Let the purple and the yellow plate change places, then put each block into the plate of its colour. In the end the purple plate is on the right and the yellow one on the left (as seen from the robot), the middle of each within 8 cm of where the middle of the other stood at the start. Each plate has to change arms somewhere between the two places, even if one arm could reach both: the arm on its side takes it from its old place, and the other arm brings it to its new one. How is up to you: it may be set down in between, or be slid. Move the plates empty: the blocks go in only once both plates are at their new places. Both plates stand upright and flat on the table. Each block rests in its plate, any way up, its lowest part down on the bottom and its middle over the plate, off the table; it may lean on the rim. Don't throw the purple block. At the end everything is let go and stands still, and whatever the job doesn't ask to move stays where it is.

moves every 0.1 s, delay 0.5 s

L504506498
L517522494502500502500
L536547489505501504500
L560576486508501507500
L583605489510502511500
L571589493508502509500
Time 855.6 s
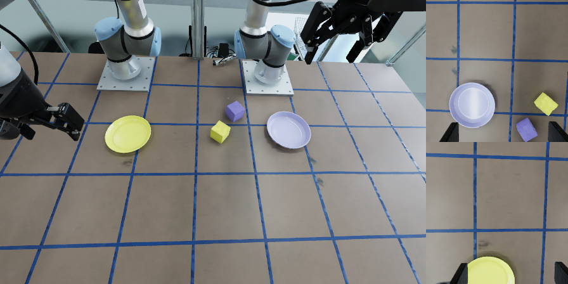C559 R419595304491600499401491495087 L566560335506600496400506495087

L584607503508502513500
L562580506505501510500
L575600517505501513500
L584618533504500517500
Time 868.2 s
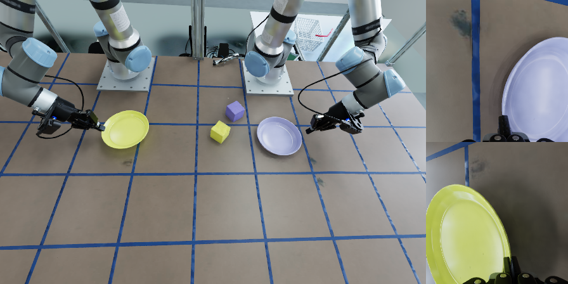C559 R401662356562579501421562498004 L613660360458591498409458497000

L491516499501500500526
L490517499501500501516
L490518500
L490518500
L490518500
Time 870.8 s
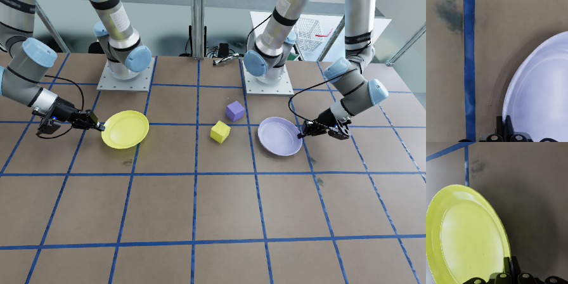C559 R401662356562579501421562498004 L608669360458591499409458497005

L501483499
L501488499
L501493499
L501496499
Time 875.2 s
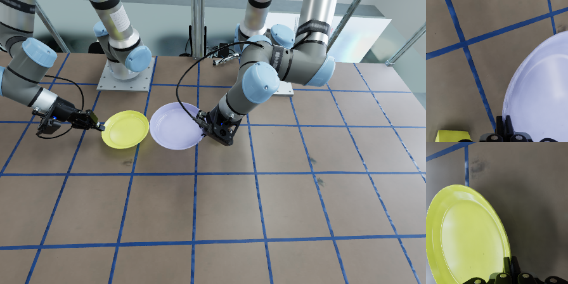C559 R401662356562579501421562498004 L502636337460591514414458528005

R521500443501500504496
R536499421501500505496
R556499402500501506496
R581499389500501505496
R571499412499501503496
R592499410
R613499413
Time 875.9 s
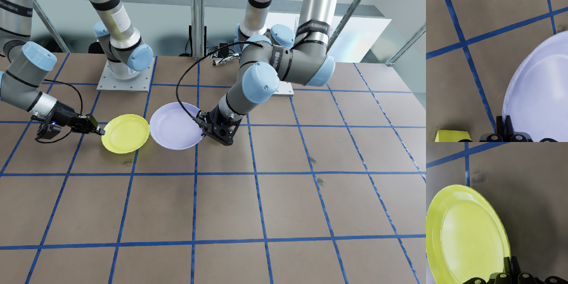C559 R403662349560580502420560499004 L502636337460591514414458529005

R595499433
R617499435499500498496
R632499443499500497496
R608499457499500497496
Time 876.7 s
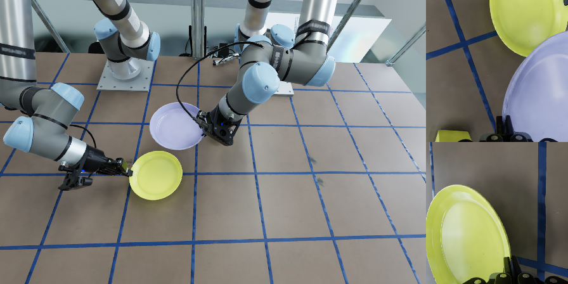C559 R442662307557582501418557499004 L502636337460591514414458529005

R566499493501499497496
R540500497
R521500498
R510500499
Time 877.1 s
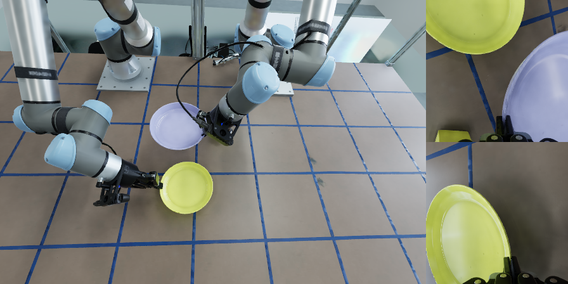C559 R470661297559581501419559498004 L502636337460591514414458528005

R505500500
R503500500
hold
hold
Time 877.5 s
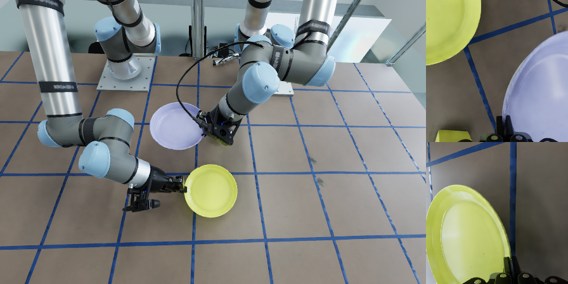C559 R488661295561579502421561498004 L502636337460591514414458529005

hold
hold
hold
R499502500 L500506500
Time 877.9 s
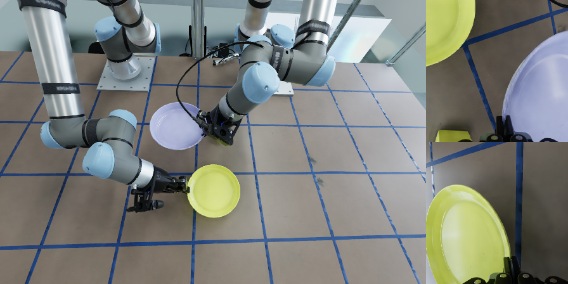C559 R490661295561579502421561498004 L502636337460591514414458529005

R499503500 L500511500
R499505500 L500517500
R499506500 L500522500
R499507500 L500524500
R499507500 L500524500
R499508500 L500524500
R499508500 L500525500
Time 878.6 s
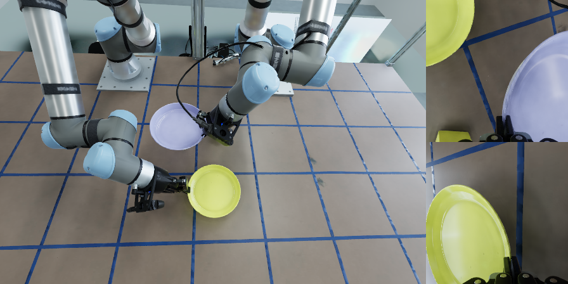C559 R491661295562579502421562498004 L502637337460591513414458529005

R499508501 L500525501
R499508501 L500525501
R499508501 L500525501
R499508501 L500525501
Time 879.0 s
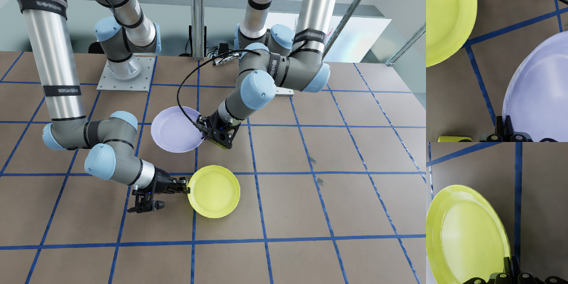C559 R491663295562579502421562498004 L502642337460591513414458529005

R499507500 L500525500
R499507500 L500525500
R500507500 L500525500
R500507500 L500525501
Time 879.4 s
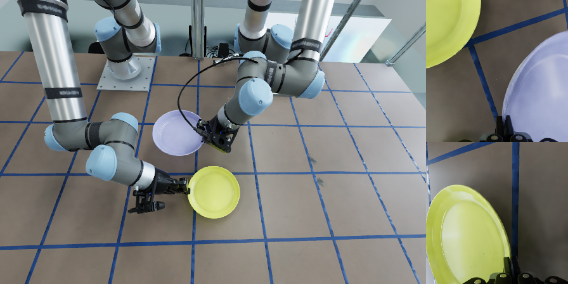C559 R491664295562579502421562498004 L502647337460591513414458529005

R500507500 L500525501
R500507500 L500525501
R499506501 L500524501
R499506501 L500524500
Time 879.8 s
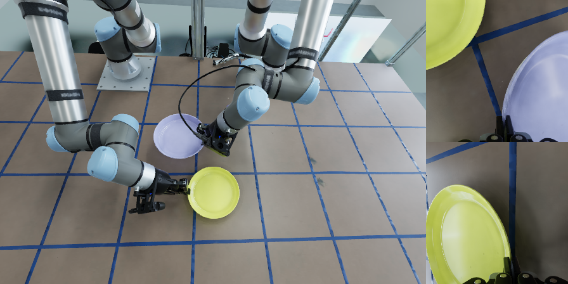C559 R490666295562579502421562498004 L502654337460591513414458529005

R499505501 L500524500
R499505501 L500524500
R500505500 L500522501
R500505500 L500520501
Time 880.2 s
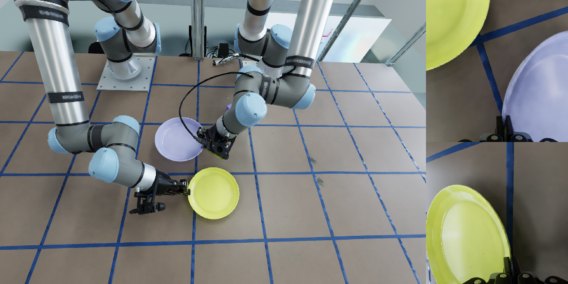C559 R491668295562579502421562498004 L502659337460591513414458529005

R500504500 L500515501
R500503500 L500510501
R499501500500500500518 L500506501500500500521
R499500500499500500518 L500503501500500500521
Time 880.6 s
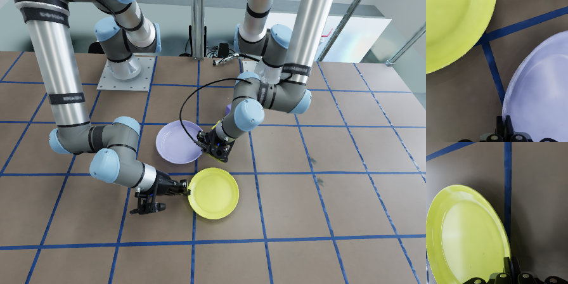C559 R491669295562579502421562498004 L502664337460591513414458529005

R499499500499500500518 L500501500500500500521
R500499500500500500518 L500500500500500500521
R496495500500500500510 L502494499500500500515
R492490500 L505489498
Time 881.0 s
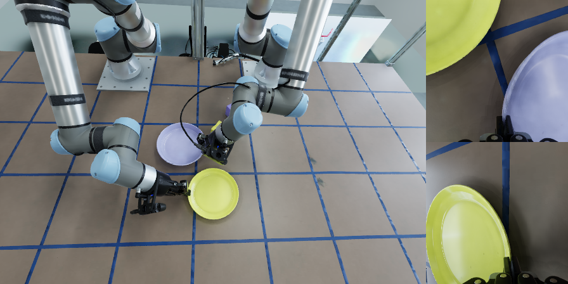C559 R491670295562579502421562498004 L502668337460591513414458529005

R489485500 L507483498
R487483500 L509479496
R486481500 L510476495
R485480500 L510476495
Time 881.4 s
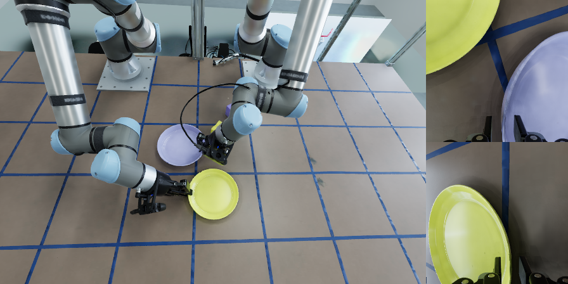C559 R490670295562579502421562498022 L502668337460591513414458529025

R485480500 L511475495
R487482500 L509478495
R490487500 L507483496
R494491500 L505488496
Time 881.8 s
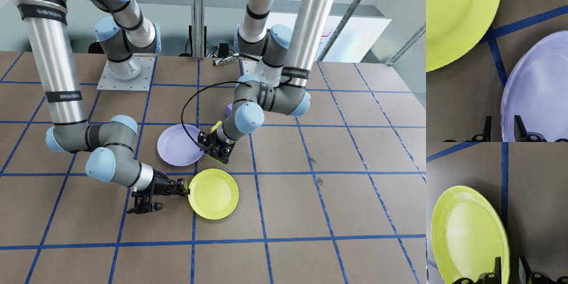C559 R488667295562579502421562498022 L503666337460591514414458528025

R497495500 L503492497
R499497500 L502494498
L501496498
L501496498
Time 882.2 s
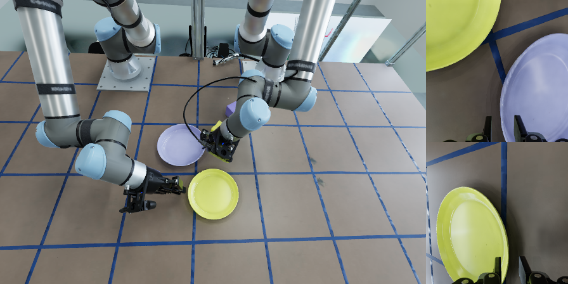C559 R484662295562579502421562498022 L506660337460591514414458528025

L501497498
L500498498
hold
hold
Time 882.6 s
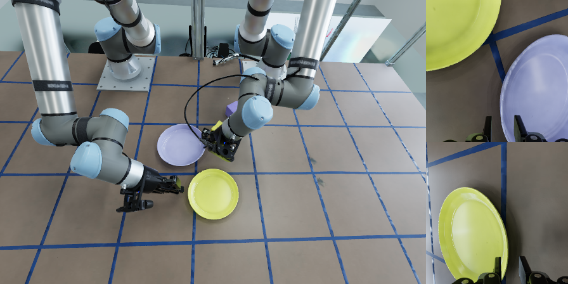C559 R484661295562579502421562498022 L506659336460591514414458528025

hold
hold
hold
L507502488501497502500
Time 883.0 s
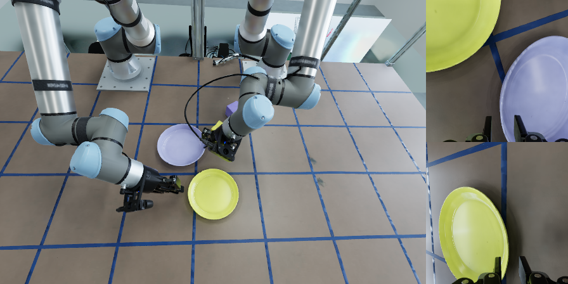C559 R484661295562579502421562498022 L507658336460591513414458529025

L527504457502490506500
L557507418503481513500
L589509386504472518500
L580508402503476516500
L592509401502475517500
L582508421501479514500
L562506444501485510500
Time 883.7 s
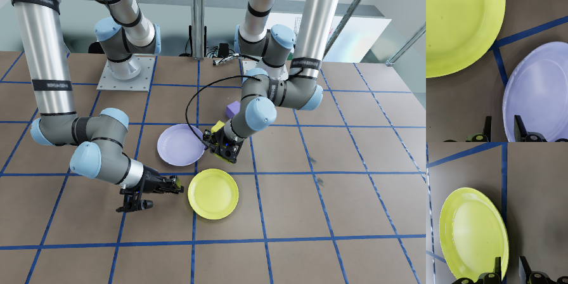C559 R484661295562579502421562498022 L509658332458590512414456526025

L542504465500490506500
L523502481500494503500
L511502491500497502500
L505501496
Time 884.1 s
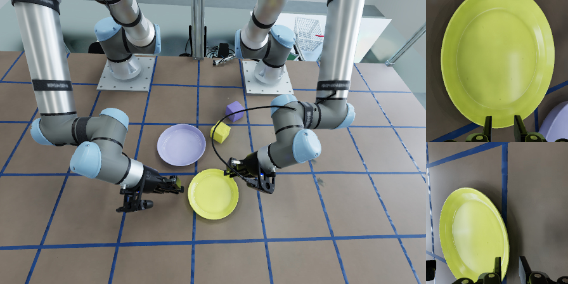C559 R484661295562579502421562498022 L528660308445583505417444507025

L503501498
hold
hold
hold
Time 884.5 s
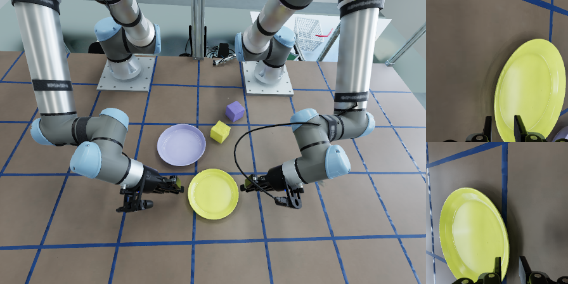C559 R484661295562579502421562498022 L540661297439579499421439499025

hold
hold
hold
hold
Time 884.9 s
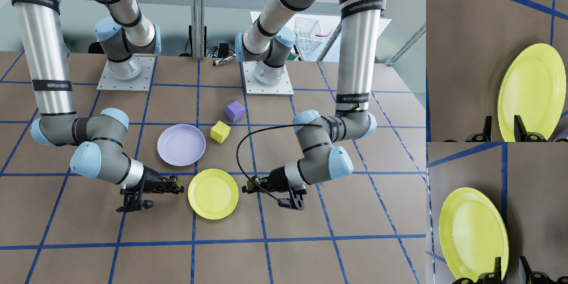C559 R484661295562579502421562498022 L541661296438579498421438498025

R495499506500500501500
R482496521499500503500
R464493544499501507500
R445489570498501511500
R432490594498501514500
R427493613499500515500
R443496592499500512500
R447500595500500512500
R455504588500499511500
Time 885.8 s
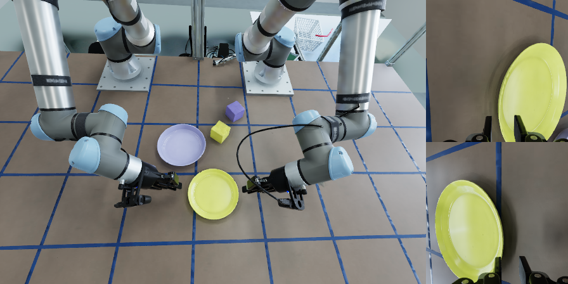C559 R480661300560580502420560498022 L541662296438579498421438498025

R464505574500499509500
R475504553500499506500
R485502533500500504500
R492501517
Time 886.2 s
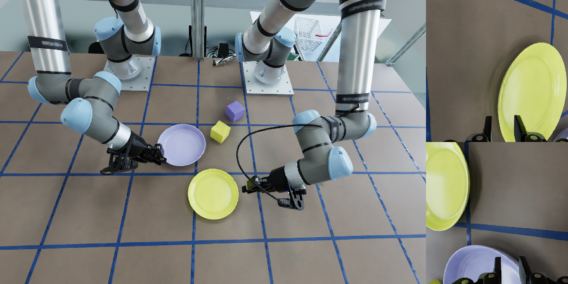C559 R463659325549587501413549498022 L541662296438579498421438498025

R496500508
R498499503
hold
hold
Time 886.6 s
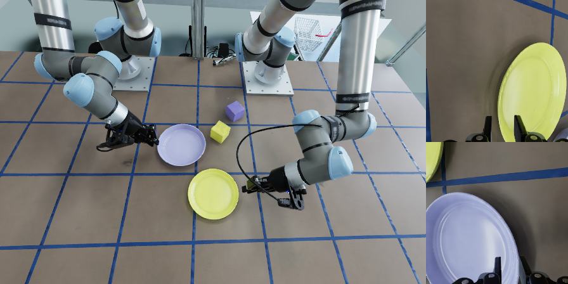C559 R455660342543590502410543498022 L541661296438579498421438498025

hold
hold
hold
hold
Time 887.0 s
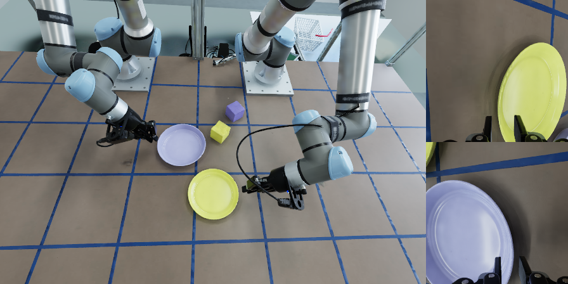C559 R454660344542591502409542498022 L541661296438579498421438498025

R501505499 L498504500
R502510498 L495508500
R504515498 L493512500
R505518499 L491516501
R506519500 L490518501
R506520500 L490518501
R507520500 L489518500
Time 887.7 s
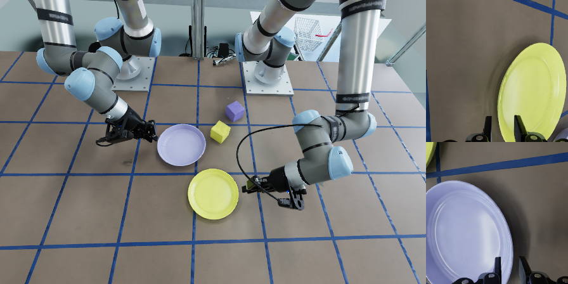C559 R454660344542591501409542498022 L541661296438579498421438498025

R507520501 L489517500
R507518501 L490515500
R507516501 L490514501
R505512501 L493510501
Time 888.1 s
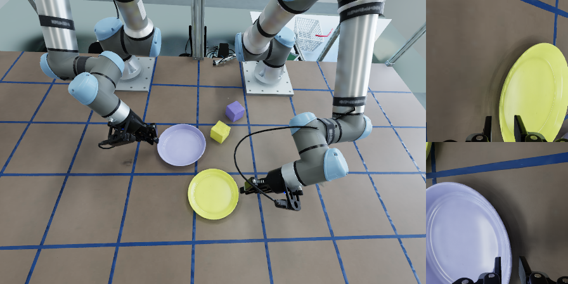C559 R454664343542591501409542498022 L539664296438579498421438498025

R504508501 L495508501
R503504502500499500478 L497505501501500500474
R502502502500499500478 L498502501501500500474
R501501502500500500478 L498501501501500500474
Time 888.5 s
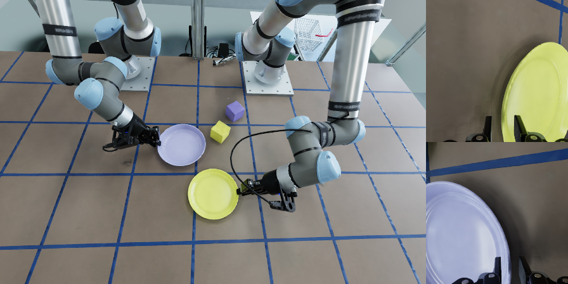C559 R456668343542591501409542498022 L536668296438579498421438498025

hold
R500501501500500500489 L499501500500500500483
R500501501500500500495 L499501500500501500495
R500501501500500500495 L499501500500501500495
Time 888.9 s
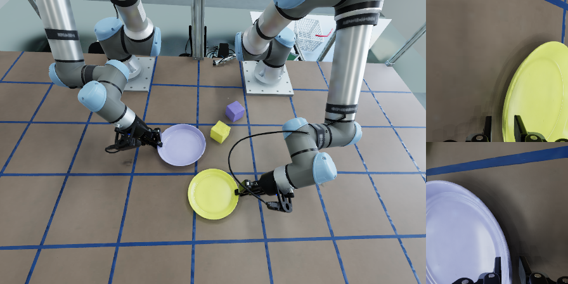C559 R457670343542591501409542498022 L535670296438579498421438498025

R500501501500500500495 L499501500500501500495
R500496501 L500495500
R500492501 L500489501
R500488501 L500483501
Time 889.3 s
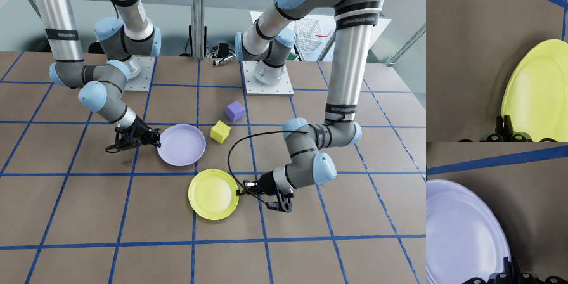C559 R457670343542591501409542498005 L535670296438579498421438497004

R500485500 L500477500
R500486499 L500479499
R500485499 L500478499
R500485499 L501477499
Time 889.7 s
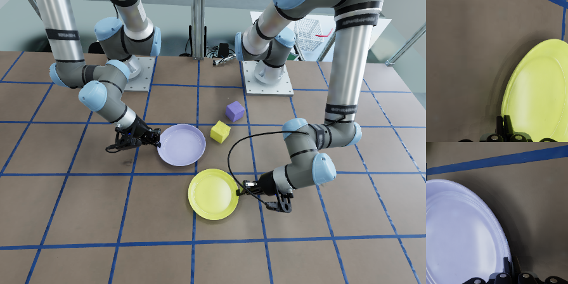C559 R457670343542591501409542498004 L535670296438579499421438498004

R500484500 L501476499
R500483500 L501475500
R500487500 L501480500
R500491499 L501486500
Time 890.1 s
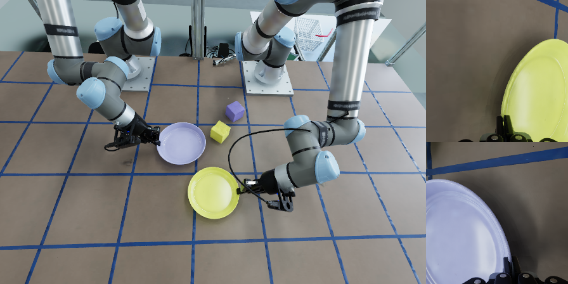C559 R457667343542591501409542498004 L535665296438579499421438498004

R501494499 L501491499
R501497499 L501495499
R500498499 L501497499
hold
